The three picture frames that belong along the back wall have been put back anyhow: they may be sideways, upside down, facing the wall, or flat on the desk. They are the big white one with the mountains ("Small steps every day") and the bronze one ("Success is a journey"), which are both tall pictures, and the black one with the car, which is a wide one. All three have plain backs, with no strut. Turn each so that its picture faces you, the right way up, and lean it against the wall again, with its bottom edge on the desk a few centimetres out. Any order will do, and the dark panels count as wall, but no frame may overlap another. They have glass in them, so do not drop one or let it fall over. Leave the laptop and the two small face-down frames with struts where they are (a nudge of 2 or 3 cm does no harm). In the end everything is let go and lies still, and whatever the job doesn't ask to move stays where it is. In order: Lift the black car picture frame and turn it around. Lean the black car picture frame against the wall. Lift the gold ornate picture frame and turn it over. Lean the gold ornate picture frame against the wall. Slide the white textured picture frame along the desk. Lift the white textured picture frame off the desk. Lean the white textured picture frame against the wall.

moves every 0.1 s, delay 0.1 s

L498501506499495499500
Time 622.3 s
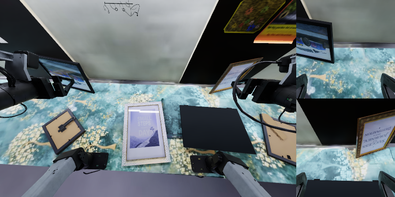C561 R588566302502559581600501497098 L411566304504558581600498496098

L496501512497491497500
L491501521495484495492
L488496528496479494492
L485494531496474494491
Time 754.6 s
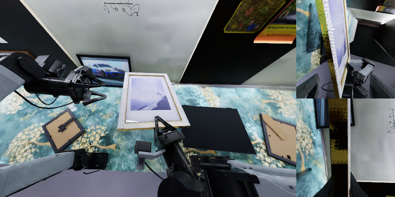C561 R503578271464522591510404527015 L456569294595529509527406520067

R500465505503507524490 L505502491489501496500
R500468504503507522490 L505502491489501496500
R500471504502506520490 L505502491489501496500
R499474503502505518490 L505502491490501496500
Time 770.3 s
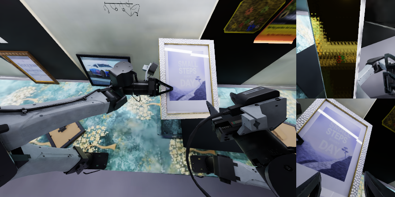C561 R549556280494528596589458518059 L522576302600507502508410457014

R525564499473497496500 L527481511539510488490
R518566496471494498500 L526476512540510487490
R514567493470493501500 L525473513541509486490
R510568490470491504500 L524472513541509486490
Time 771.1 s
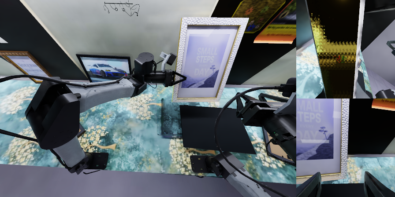C561 R578561287517536592598486487059 L539577319600504501503442419014

R493571487470488518500 L521482520539504487490
R490568488472488521500 L523485522538502487490
R479565489473484520500 L516484513531502488490
R474563491475483520500 L516488510527501489490
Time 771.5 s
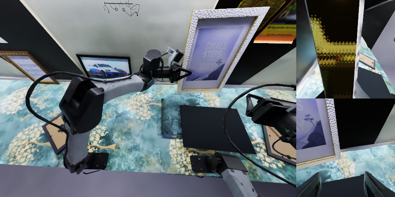C561 R590564286526541587596494474059 L548579329600499501501466406014

R472562491476483520500 L516490507524500490490
R475560490477485520500 L519489507524500489490
R475559489477486519500 L514488502520501490490
R470557490478484518500 L511488499517501491490
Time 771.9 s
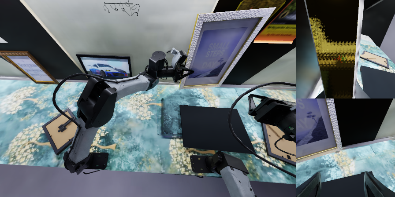C561 R593566287525544586596499473059 L553583334600498504504479402014

R467555489479483517500 L509486498515501491490
R468554489479484516500 L509484498515501491490
R468554488479485515500 L508484497514502491490
R468554488479485515500 L506485496513502491490
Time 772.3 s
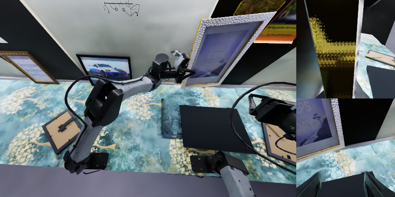C561 R593566287523544587597500474059 L557585336600497507506485401014

R469554488479485515500 L503484494511503491490
R470553488479486515500 L503484494510503492490
R470553488479486515500 L504483494511503491490
R470552488480486515500 L505482494511503491490
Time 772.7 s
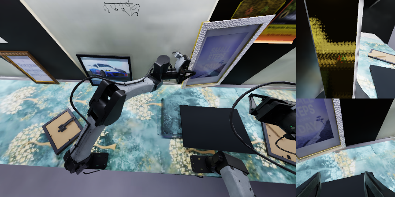C561 R593566287523544587597499474059 L559588337600497508508487401014

R471553488480486515500 L505482493511503491490
R470553488479486515500 L502482492510504492490
R469554488479486515500 L500481492509504492490
R469554488479486515500 L499479492509505491490
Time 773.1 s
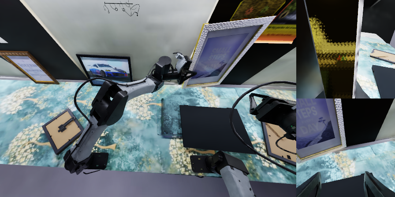C561 R593566287524543587597499474059 L560589338600497509509489401014

R470554488479486515500 L499479492509505491490
R470554488479486516500 L499479492509505491490
R469554488479486516500 L499479491509505492490
R469555487479486516500 L499479491509505492490
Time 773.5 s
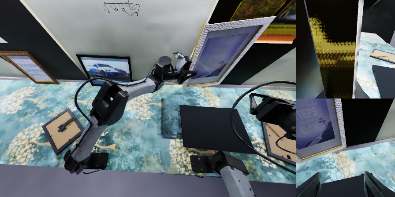C561 R593565288524543587597499474059 L560589338600497509509489401014

R469555487479486515500 L499478491509505491490
R470555487479486515500 L499478491509505491490
R470555487479486515500 L499478491509505491490
R470555487479486516500 L499478491509505491490
R469555488478486516500 L498478491509505491490
R469555488479486516500 L498478491509505491490
R500500500500500500500 L500500500500500500490
R500500500
R495507499497498502500
R485527498489492507500 L500494498502501498490
R480544499483489510500 L500489496505502496490
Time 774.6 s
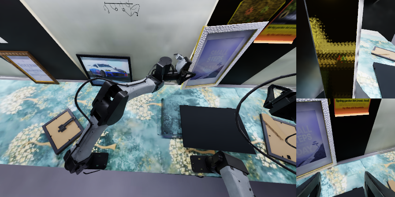C561 R598554288536526589593494464059 L560592339599502511511486402014

R477549499481487512500 L500486495505503495490
R476551499481487512500 L500486495505503495490
R475552499481486512500 L500486495505503495490
R475552499480486512500 L500486495505503495490
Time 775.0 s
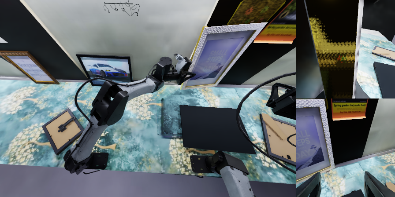C561 R599552288538524589593494463059 L560592339599502511511486402014

R475553499480486513500 L500486495505503495490
R475554499480486513500 L500487496505502495490
R475553499480486513500 L500487496505502495490
R474553499480486513500 L500488496505502495490
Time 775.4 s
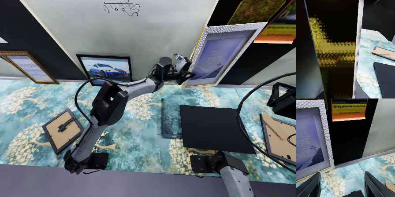C561 R599552288538524589593494462059 L560592339599501511511486402014

R474554499480486513500 L500489496504502496490
R475554499480486513500 L500491497503502496490
R475553499480486512500 L500492497503502497490
R475554499480486512500 L500492497503502497490
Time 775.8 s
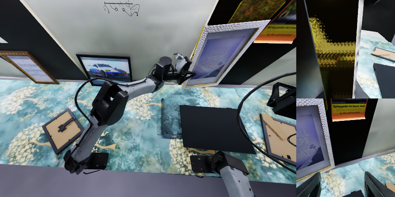C561 R599552288538524589592494462059 L560591338599500511510487401014

R475554499480486512500 L500492497503502497490
R475554499479486512500 L500493498503501497490
R475554499479486513500 L500492498503501497490
R475555499479486513500 L500492498503501497490
R475555499479486513500 L499496502502501498490
R475554499479486513500 L499499506
R475555499479486513500 L498505510500502499490
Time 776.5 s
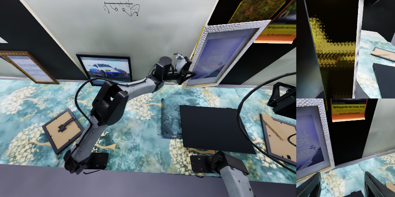C561 R599552288538523589592494462059 L560591338599500510510488401014

R474555499479486513500 L497512512499502500490
R474555499479486513500 L496518512498502502490
R475555499479486513500 L494522514497502503490
R474555499479485513500 L493523515496501503490
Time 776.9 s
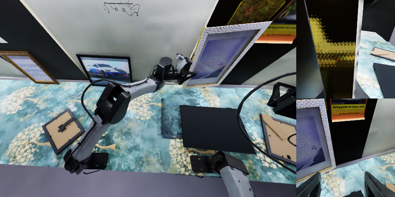C561 R599552288538523589592494462059 L562593340600499507507488401014

R474555499479485512500 L493523514497501503490
R474555499479485512500 L494522511497501503490
R474555499479485512500 L495521508497501502490
R474555499479485513500 L495520507497501502490
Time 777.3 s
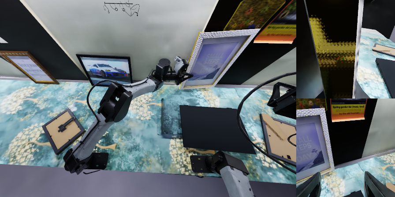C561 R599552288538523589592494462059 L561599343600501507507487401014

R473555499479485513500 L495520507497501502490
R474555499479485513500 L494520508
R474555499479485512500 L494518508
R474554499479485512500 L493514508
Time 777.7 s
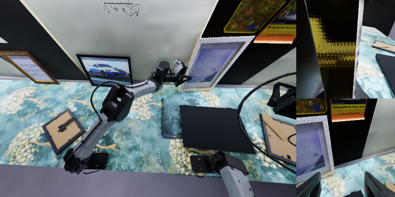C561 R599552288538523589592494462059 L561606343600503505505485401014

R474555499479485513500 L493511508
R474554499479485513500 L493512508
R474555499479485513500 L493515508
R474555499479485512500 L494515508
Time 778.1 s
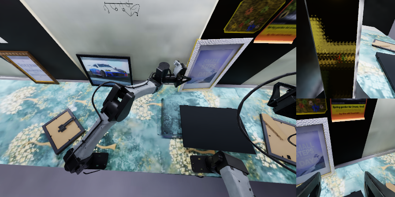C561 R599552288538523589592494462059 L561606343600502504505485401014

R474555499479485512500 L494518507
R474555499479485513500 L494521507497499502490
R474555499479485513500 L494521507497499502490
R474554499479485513500 L494521506497499503490
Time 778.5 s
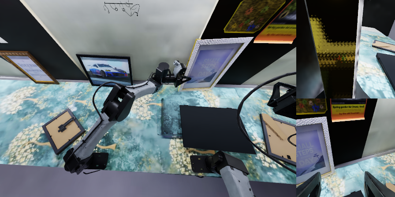C561 R599552288538523589592494462059 L561606343600501505505486401014

R474555499479485512500 L494521506497499503490
R474555499479485512500 L494521506497499503490
R474555499479485513500 L494521506497499503490
R474555499479485513500 L494521506497499503490
R474555499479485513500 L494521506497499503490
R474555499479485512500 L494521506497499503490
R474555499479485512500 L494520506497499503490
R475554499479486512500 L494520506496499503490
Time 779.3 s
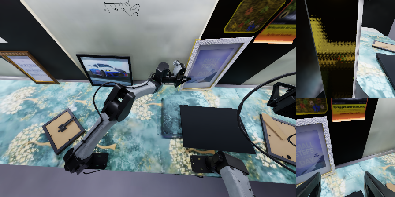C561 R599552288538523590593495463059 L561606343600500504504487401014

R475554499479487512500 L495520505496499504490
R475554499479487512500 L496520505496499504490
R476554498479487512500 L496521504495499504490
R477554498479487512500 L497521504495499504490
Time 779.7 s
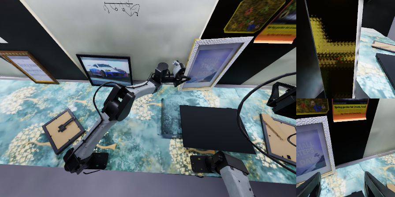C561 R599552288537523590593495463059 L560606344600499503503488401014

R477554498479487512500 L497521504495499504490
R477554498479487512500 L497521504495498504490
R476554498479487512500 L497521504495498505490
R477554498479487512500 L497521504495498505490
R477554498479487512500 L497521504495498505490
R477554498479487512500 L500500500500500500490
R477554498479487512500
R477554498479487512500
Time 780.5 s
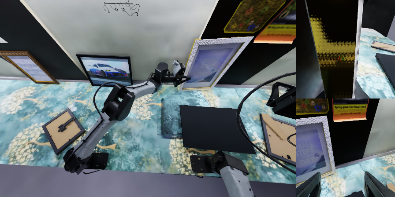C561 R599552288537524590593495464059 L560606344600499503503488401014

R478552497480488512500
R478550497481489511500 L499503501499500501490
R479549496481489511500 L499505502498499502490
R479549496481489511500 L498506503497499503490
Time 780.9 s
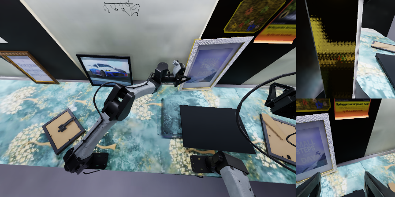C561 R598553289535526590593495465059 L560606344600499503503488401014

R479549496481489511500 L497508503496498504490
R479549497481489511500 L497509503496498504490
R479548497482489511500 L497509503496498504490
R479548496482489511500 L497509503496498504490
R479548496482489511500 L497508503496498504490
R479548497482489511500 L497509503496498504490
R479548496482489511500 L497509503496499504490
R479548496482489511500 L497508503496499504490
R479548496482489511500 L498508503496498504490
R479548496482489511500 L497509503496498504490
R479548496482489511500 L497508503496499504490
R480546496482490510500 L498508503496499504490
R483539495484491509500 L497508503496498504490
R486532495487493508500 L498508503496498504490
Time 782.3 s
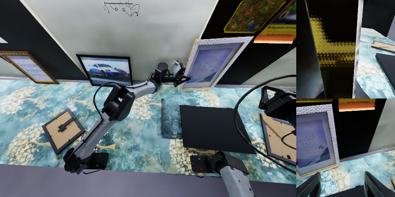C561 R596558289531532590595496469059 L560606344600499503503488401014

R487527495489494507500 L497509503496499504490
R488525495489495506500 L497508503496499504490
R489525494489495506500 L497508503496498504490
R489525494489496506500 L497508503496498504490
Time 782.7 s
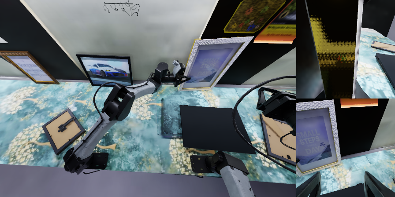C561 R596559289529533590595497470059 L560606344600499503503488401014

R489524494490496506500 L497509503496498504490
R489524494490496506500 L498508503496499504490
R489524494490496506500 L497509503496498504490
R489523494490495506500 L498508503496498504490
R489523494490495506500 L497508503496498504490
R489523494490496506500 L497508503496499504490
R489523495490496506500 L497509503496499504490
R490523494490496506500 L498508503496498504490
R490523494490496506500 L497508503496498504490
R490523494490496506500 L497508503496498504490
R489523495490496506500 L497512503495499505514
R489523494490496506500 L497515503494499506509
R490523494490496506500 L495519504493497507509
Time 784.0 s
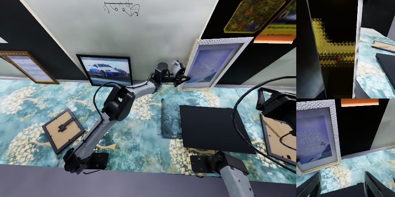C561 R596559289529534590596497471059 L560605344600499503503488401020

R489523494490496506500 L494523503491496508500
R490523494490496506500 L493524502490495508500
R490523494490496506500 L490524504490494509500
R489523494490496506500 L488521507490493509500
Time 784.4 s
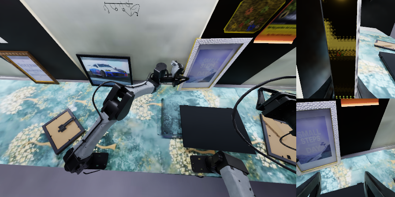C561 R596560289529534590596497471059 L558608346600501507507488401024

R489523494490496506500 L486516509491492509500
R490523494490496506500 L484515511491491509500
R490523494490496506500 L483516513491490509500
R489523494490496506500 L483517513491490509500
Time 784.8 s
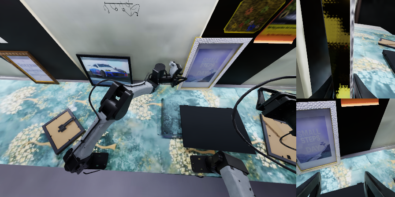C561 R596560289529534590596497471059 L556609347599503511511488401024

R489523494490496506500 L483519512491490509500
R490523494490496506500 L485519510490491508505
R490523494490496506500 L485520510490491508505
R490523494490496506500 L484517507491492507511
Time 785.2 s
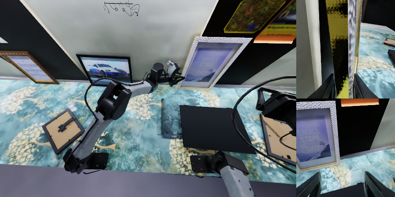C561 R596560289529534590596497471059 L553609349598505517517487402027

R489523494490496506500 L484515504492493507509
R489523495490496506500 L481511499492495506514
R490523494490496506500 L480505493493497505509
R490523494490496506500 L478503490493498504508
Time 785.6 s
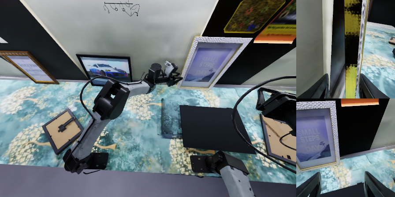C561 R596560289529534590596497471059 L548610351597507522523486404043

R490523494490496506500 L480500488494500503500
R489523495490496506500 L484500487495501503500
R489523495490496506500 L487502487494501503500
R490523494490496506500 L492506488494502504500
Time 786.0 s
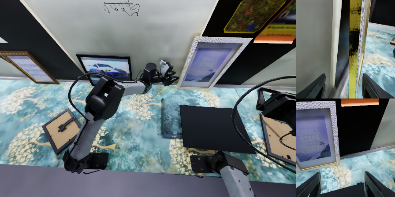C561 R596560289529534590596497471059 L542608351597506525526487404049

R490523494490496506500 L493508487493502504500
R489523494490496506500 L493509487493503504500
R489523494490496506500 L492510486492503504500
R490523494490496506500 L492508486493503504500
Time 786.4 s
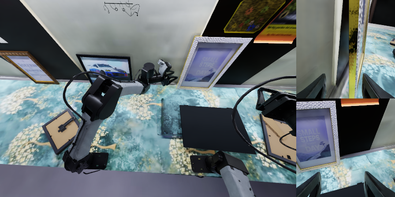C561 R596560289529534590596497471059 L539606350596505526527488404049

R490523494490496506500 L492508486493503504500
R490523494491496506500 L495508486492503504500
R489523494490496506500 L498509487492503504500
R489523494490496506500 L500511487492503505500
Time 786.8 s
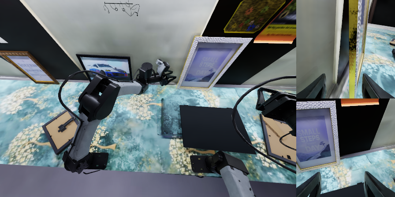C561 R596560289529534589596497471059 L537605350596505527527489404049

R490522494491496506500 L500513487492503505500
R490522494491496506500 L500513487491503505500
R490522494491496506500 L500513487491503505500
R489522494491496506500 L500513487491503505500
R489522495491496506500 L500513487491503505500
R489522494491496506500 L500514488491503505500
R490522494490496505500 L500514488491503505500
R490522494491496505500 L501513489492503505500
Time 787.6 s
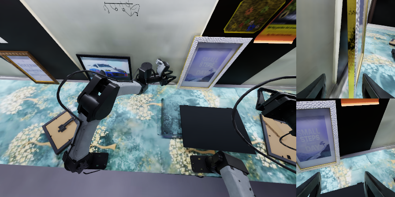C561 R596560289529534589596497471059 L536605349596505526527489404049

R490522494491496506500 L501514490491503505500
R490522494491496506500 L501515490491503505500
R490522494491496506500 L501515491491502505500
R489522494491496506500 L501515491492502505500
